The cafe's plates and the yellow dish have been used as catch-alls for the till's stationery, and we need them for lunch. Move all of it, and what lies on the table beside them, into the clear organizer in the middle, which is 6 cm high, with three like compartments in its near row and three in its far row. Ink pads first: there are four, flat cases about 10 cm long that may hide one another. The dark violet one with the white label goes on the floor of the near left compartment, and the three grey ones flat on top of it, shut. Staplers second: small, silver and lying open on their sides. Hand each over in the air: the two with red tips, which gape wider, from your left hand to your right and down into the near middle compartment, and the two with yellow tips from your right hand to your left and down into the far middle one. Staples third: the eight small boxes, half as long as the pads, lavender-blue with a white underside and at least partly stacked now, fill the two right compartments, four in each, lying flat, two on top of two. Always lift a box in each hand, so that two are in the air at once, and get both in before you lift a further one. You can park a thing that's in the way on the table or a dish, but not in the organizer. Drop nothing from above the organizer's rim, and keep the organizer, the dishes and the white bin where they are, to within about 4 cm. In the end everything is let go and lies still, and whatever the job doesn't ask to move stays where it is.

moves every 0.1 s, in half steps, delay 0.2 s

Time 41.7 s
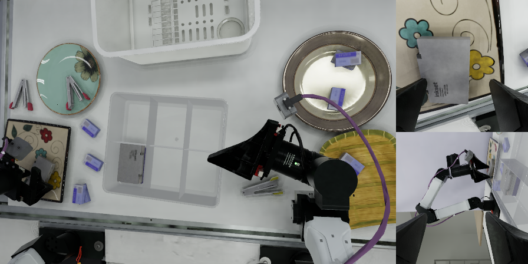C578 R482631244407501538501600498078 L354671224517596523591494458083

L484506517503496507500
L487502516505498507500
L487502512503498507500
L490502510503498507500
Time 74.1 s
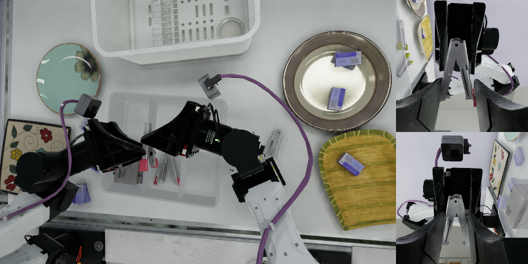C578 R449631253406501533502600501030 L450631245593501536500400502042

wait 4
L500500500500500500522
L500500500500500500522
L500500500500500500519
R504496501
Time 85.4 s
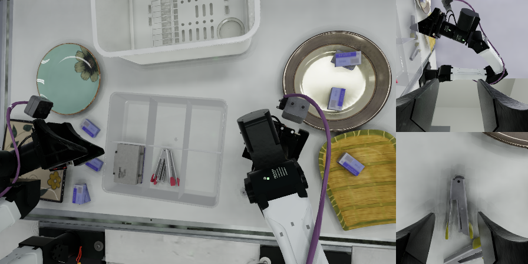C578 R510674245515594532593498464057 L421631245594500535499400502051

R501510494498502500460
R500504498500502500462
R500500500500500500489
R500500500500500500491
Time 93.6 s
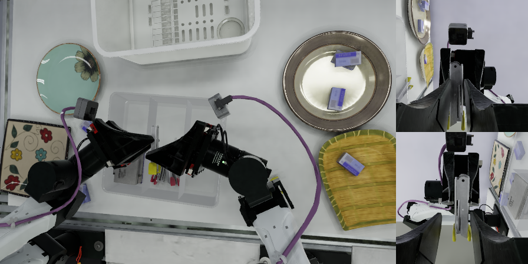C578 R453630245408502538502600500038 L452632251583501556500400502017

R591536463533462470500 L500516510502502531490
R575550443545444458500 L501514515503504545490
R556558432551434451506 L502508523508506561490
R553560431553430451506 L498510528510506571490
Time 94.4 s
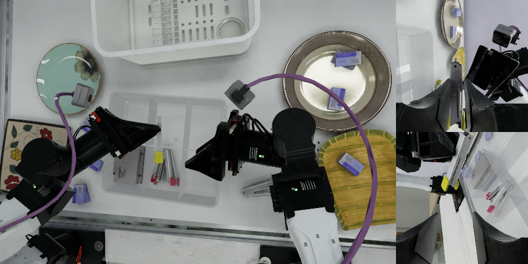C578 R471635242403521513525588541046 L453637258576532556541409497017

R593590402562412437505 L480574510499504598490
R601590394569404430505 L473578511498502600490
R609592391574398423506 L467574510498502600490
R616590391577392420500 L464564509501502598490
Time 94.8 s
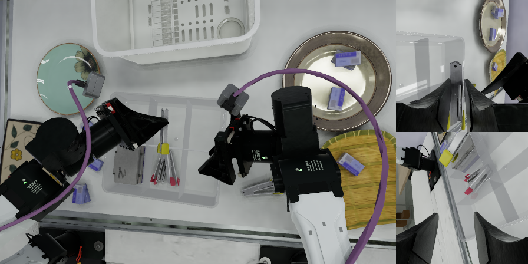C578 R476642239407538501530573562050 L454643261559559556574433493017

R617590393578390418505 L460552508502502592490
R614588398573392419500 L458544508501502586490
R602574410565402427505 L456534506502500574490
R591564424553420439500 L458524504502498564490
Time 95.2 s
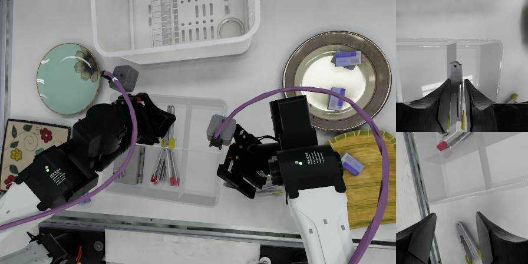C578 R487653230428569489518533593055 L454652263532577555594468490017

R577558442536440450500 L461516500502498551490
R564552456527452456500 L467506502502498543490
R550544465519464465500 L471498500502498531490
R543538470516470473500 L476494499500498522490
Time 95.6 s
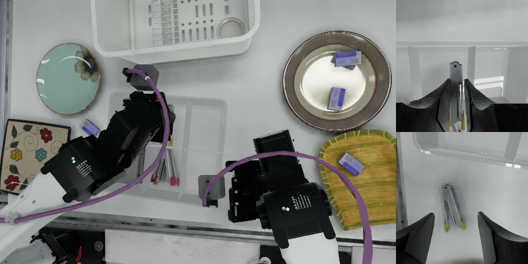C578 R496659223450586491492506600058 L452657264515582556599489489017

R531528476508480481500 L478490498501498515490
R525520478501488486500 L484488497500500512490
R516516479494494491500 L488488498500500510490
R513516476491496494500 L488488498500500508490
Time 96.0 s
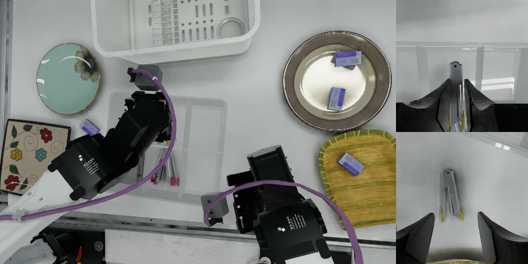C578 R500662221461592495480496598058 L450658264509582556599496489017

R511516474489496494500 L490490498501498506490
R511516474489496496500 L493496496
R511514476489498496500 L495496497
R508510479491498496500
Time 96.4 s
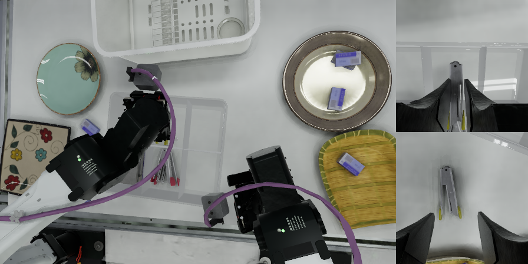C578 R501663221463593496478495597058 L449656264506582556599500490017

R505506485492500498500
R504504489494500499500
R502504492
hold
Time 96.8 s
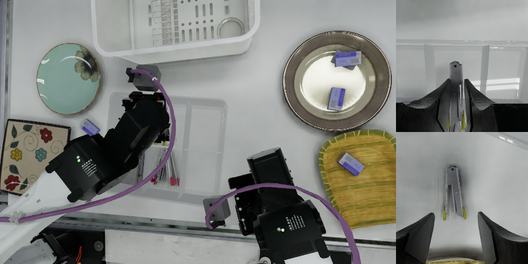C578 R502664219464593494477498597058 L448656264505583556599501490017

hold
hold
hold
hold
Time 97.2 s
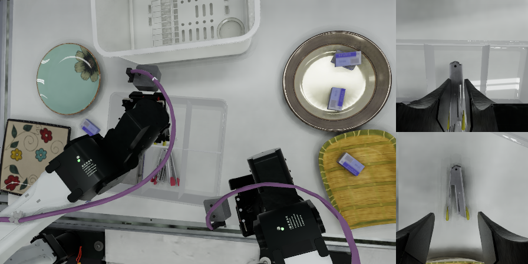C578 R502664218464593492477499597058 L448656264505583556599501490017

R500512502 L502514500
R500526502502502498500 L502530500
R500546500 L500558498
R497556505509502498500 L499586496
R495550513511500498500 L495602493
R494540519513500498500 L499602496
R493520525515502499500 L502582498
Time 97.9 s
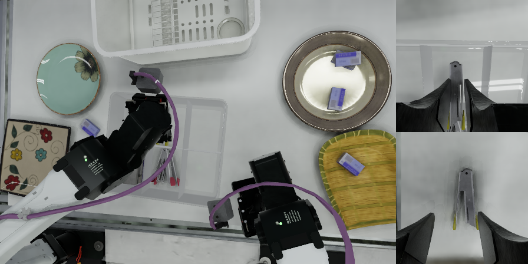C578 R503673214466593489476503597058 L448664263505583556599501490017

R496516520511502498500 L504562501
R497510514507502497500 L505538503
R495500517506504499500 L504526503
R495498515506504499500 L500522498
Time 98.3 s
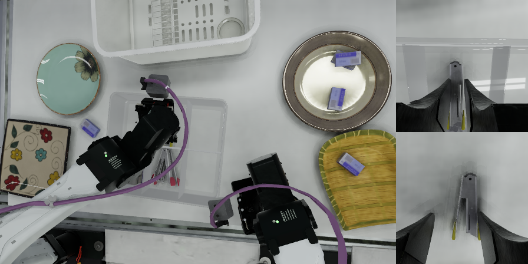C578 R503676216466594491476500597058 L448673263505583556599501489017

R495498513506502501500 L497524495
R496496511504502501460 L493524493498500502521
R498498508504502501460 L493526493497500504521
R499498506502502500461 L493524493495500503518
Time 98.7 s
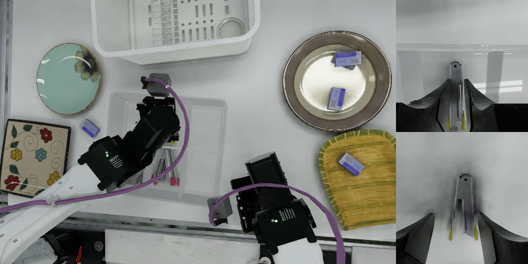C578 R502676217466594493477499597048 L449672264507582557599499489018

R499498504502500500488 L495516495
R500498502502500500491 L497508495
R500498502500500500492
R500498502500500500492
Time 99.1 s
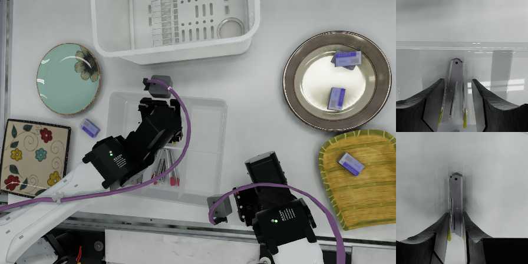C578 R502676217466594494477498597017 L448675263505583556599501489036

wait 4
R500480502
R500462502
R495426503497504504490
R494400501493508507490
R482384500476522520490 L502480500
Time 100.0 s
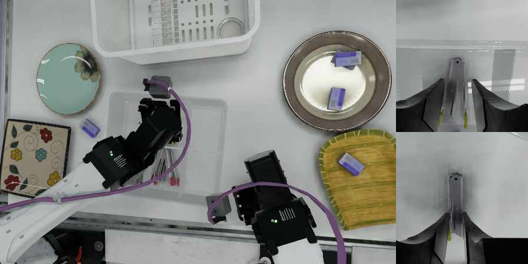C578 R502672219466594496478496597017 L448676263505583556599501490036

R470384498459536531490 L500462500
R456400493440548543490 L500420500
R443414489429554549490 L502380500
R433422489425556557490 L496344499502500478500
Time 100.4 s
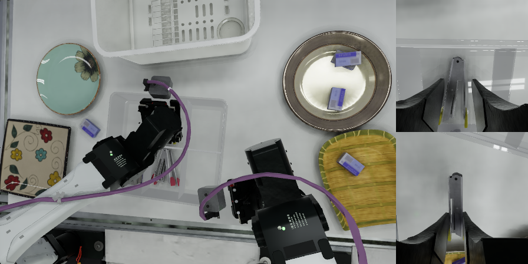C578 R499654226457590495490501600017 L447675263504584555599502489036

R426418491425560558490 L485326491500500459500
R422416501427562561490 L470354476496500438500
R419414506428562563490 L459392471490500427500
R415418516430564566490 L456438467485502422500
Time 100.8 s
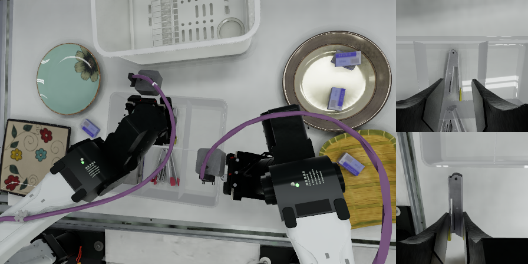C578 R491645229435575485514531594017 L448653262518581556598487488036

R414422522430564566490 L473452470486506416500
R412428533434564566490 L491442476490508408505
R415438540434564564490 L498424479495510401505
R421442539441558562490 L502410482500510398505
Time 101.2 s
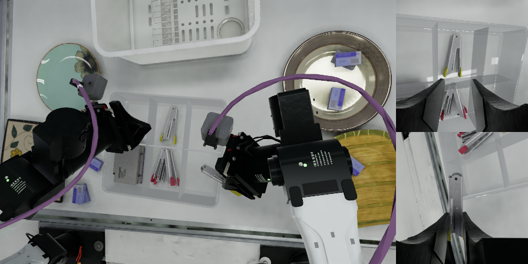C578 R482637231418556487528559576017 L438649257538577550591458495036

R425436546451554560490 L502404480502510396500
R418436553455552562490 L512408480504512399500
R411444556455552564490 L518408481504512399500
R405450557452556566490 L531412486507512404500
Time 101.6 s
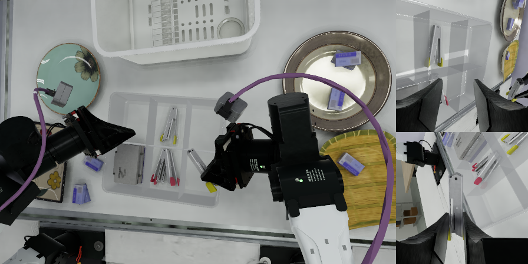C578 R474637236407537502534582545017 L433644254566557548564424502041

R399454555449560569490 L537414489508512408500
R398456549450562567490 L540420496512510421500
R402458544450564566490 L535430501511508433500
R417452537459560561490 L526434501514506450500
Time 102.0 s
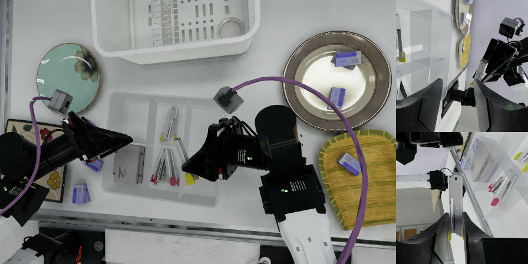C578 R464637241404523514526594522017 L437640251585524546523403508041

R435442532471554555490 L521436498518506461500
R464434529487542546490 L515446495518506473500
R491434533502530533490 L510460492516506483500
R507446528510520522490 L506474491512504490500
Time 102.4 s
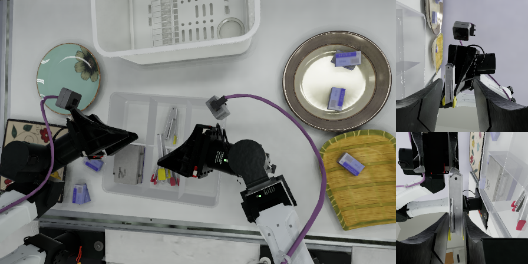C578 R452638241405513529512599495017 L439634253588506547503400507041

R507464516509512514490 L504484491509504496500
R508476510508508510490 L504490491507504497500
R507482507509506506490 L504494493506504499500
R507486504509504504490 L503496495
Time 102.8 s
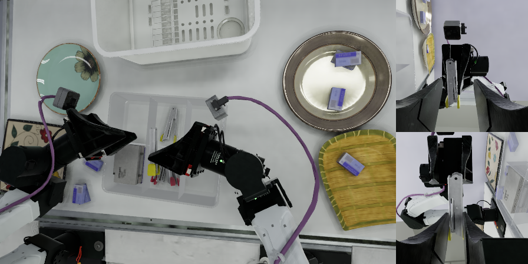C578 R452633244407506536504600494017 L439632253588501547500400503041

R505490503507502504490
R504492501506502501490
R502494500 L500504500
L500504502
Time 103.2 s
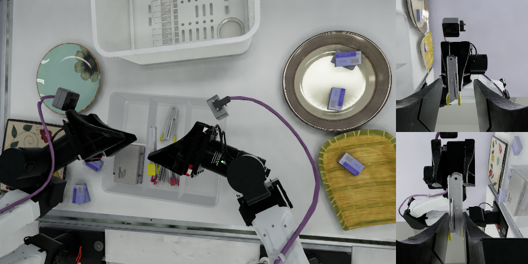C578 R452632245407503537502600497017 L440631252589500546499400501041

L500504502
L500504502
L500504502
L500504502
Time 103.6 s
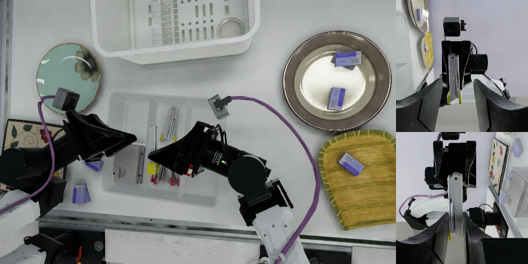C578 R452632245408503538502600498017 L440631252589500546499400501041

L500504502
hold
hold
hold
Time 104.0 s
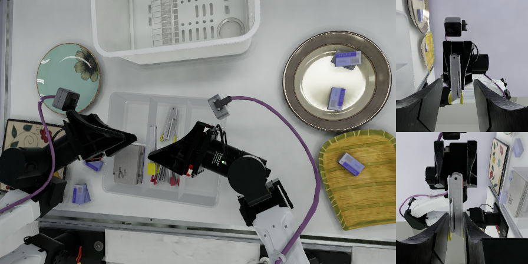C578 R452631245408502538502600498017 L440631252589500546499400501041

R500504500
hold
hold
L510502500498496500500
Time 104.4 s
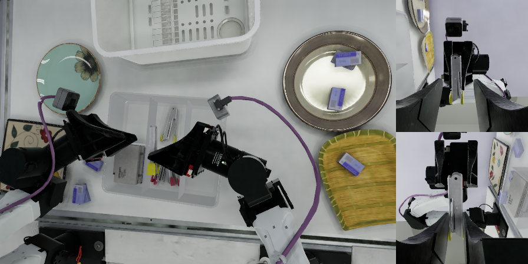C578 R452631245408503538502600498017 L440631252589500546499400501041

L523504498498492500500
L544504496498488500500
L555506499498484500500
L549504508498484500500
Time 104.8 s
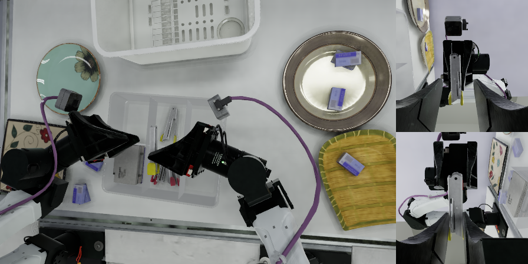C578 R452631245408503538502600498017 L443631250589500545500400501041

L540502516498484500500
L520494524500486498500
L509486524503488496500
L504478523505492497500
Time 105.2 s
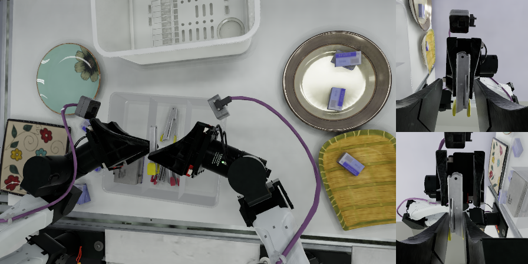C578 R452631245408503538502600498017 L451634248588503547501400504041

L502476519505494495500
L503476515505494495500
L503478515505496495500
L502478511505496495465
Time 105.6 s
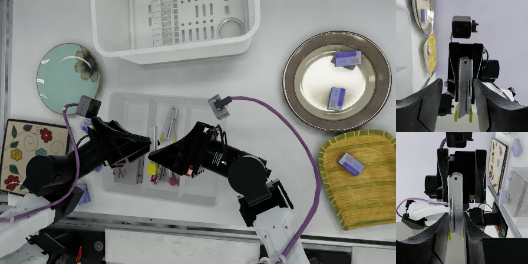C578 R452632245408503538503600498017 L451635250587503550502400504042

L503484507503498496465
L502490502502500498476
R500496500 L500498500500500500491
R500496500 L500498500500500500491
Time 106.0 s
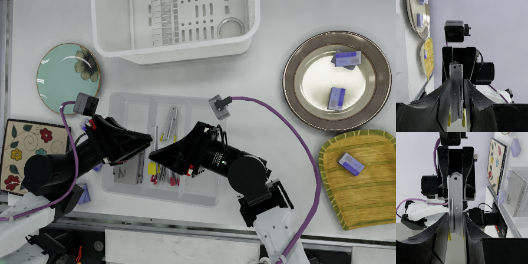C578 R453632245408504538503600497017 L451632251586501551500400502016

R500496500 L500498500500500500491
R498496500
R498496500
R500496500
R500496502
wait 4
R500498502502500502522
R500498502502500502522
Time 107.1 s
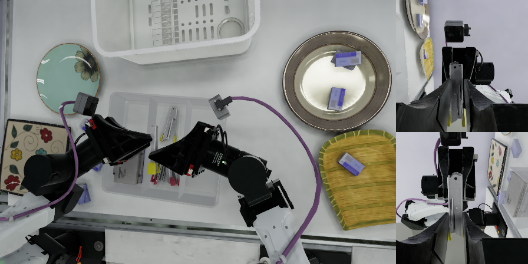C578 R453632245408503539503600498017 L451632252586501551500400502016

R500498500502500502519
R500510500 L500496498
R500512500493500496500 L500494498
R500512500493500496500 L500496498
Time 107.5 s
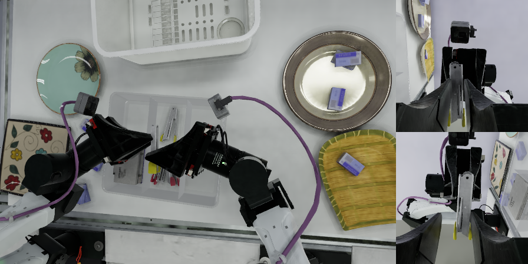C578 R453630245408500539501600501038 L451633252586502551501400503016

R500512500495500497500 L500494498
R518512500495500497500 L500494498
R535510501495500497500 L500494498
R568514505500496488500 L500498500503500507490
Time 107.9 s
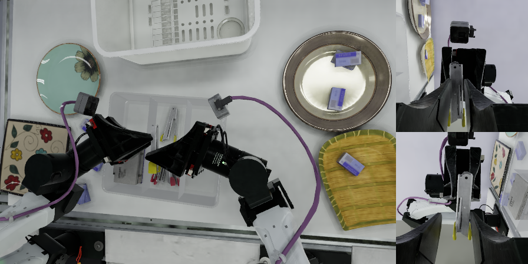C578 R453630245408500539501600501038 L451633252586502552501400503016

R592516508509490477500 L499502504504502513490
R601518514522480460500 L500510510504502529490
R598522518534470444500 L499520514506504544490
R582524516539464436505 L496538518504504564490
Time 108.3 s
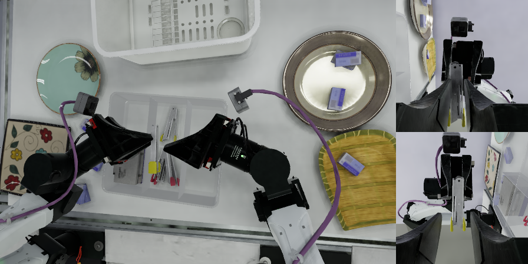C578 R466633250409507541509600501038 L451632252586505551504400502016

R578538509535462436505 L494558519501504578490
R576554497529462434506 L490578518498504589490
R580560496526462432500 L485594513495504595490
R591564504529462428500 L480604508493504598490
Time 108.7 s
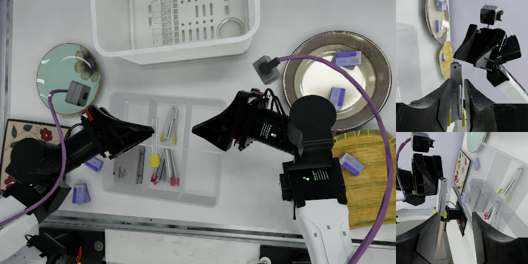C578 R477631259410523537532592522042 L453630256584520551526404496016

R599566505529462424500 L475610505492504600490
R610568510534458421505 L472616509491504604490
R616566513534454421505 L466622507491502606490
R623566518536446422506 L462616507493502605490
